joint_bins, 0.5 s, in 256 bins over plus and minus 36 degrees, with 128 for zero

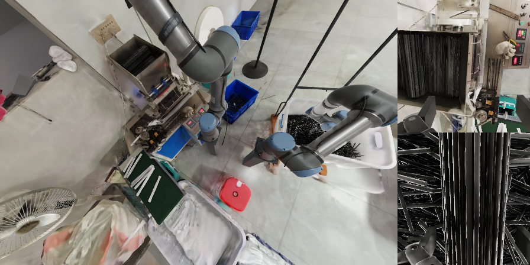R joints -124 -164 -85 -27 84 -56, 427 -714 351, -13 -5 -99, 36 -93 0, 88. L joints -11 -86 -40 -127 88 95, 211 562 1376, 9 26 -96, -28 -92 -27, 88. Camera -305 32 1575, 30 29 -91, 36 -92 -18

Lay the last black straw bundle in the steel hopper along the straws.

127 116 135 133 128 127 254 128 128 128 128 128 128 254
